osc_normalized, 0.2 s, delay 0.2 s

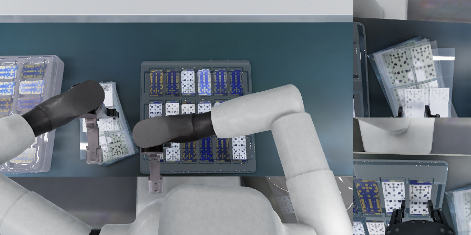R 238 116 33, 1 0 -100, -2 100 0, 46. L 331 288 45, 0 0 -100, -7 100 0, 49. Camera 131 55 1137, 18 0 -98, 0 -100 0

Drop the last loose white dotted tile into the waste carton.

[0.002, 0.004, -0.030, 0.000, 0.000, 0.000, -0.36, 0.000, 0.000, 0.000, 0.000, 0.000, 0.000, -0.36]
